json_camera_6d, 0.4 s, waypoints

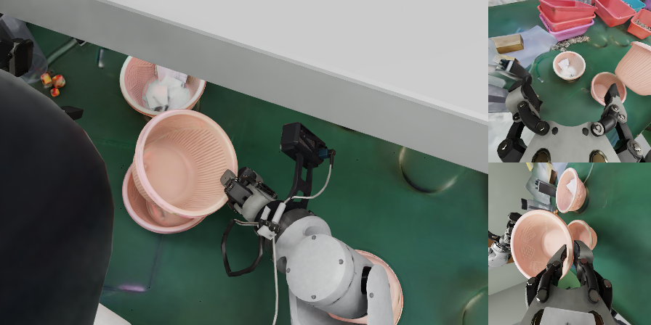R -20 23 791, -51 -45 74, 63 39 67, 12. L -267 -119 788, 73 -36 58, 63 70 -34, 120. Camera 949, 0 -33 -94
{"right": {"position": [-0.020, 0.023, 0.791], "rotation": [0.590, -0.803, -0.082, 0.627, 0.393, 0.672], "gripper": 0.012}, "left": {"position": [-0.267, -0.119, 0.788], "rotation": [0.285, -0.612, -0.737, 0.626, 0.702, -0.341], "gripper": 0.120}}

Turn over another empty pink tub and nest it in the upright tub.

{"right": {"position": [-0.044, 0.018, 0.796], "rotation": [0.358, -0.893, -0.274, 0.893, 0.242, 0.378], "gripper": 0.000}, "left": {"position": [-0.327, -0.124, 0.809], "rotation": [0.390, -0.693, -0.606, 0.734, 0.632, -0.249], "gripper": 0.121}}
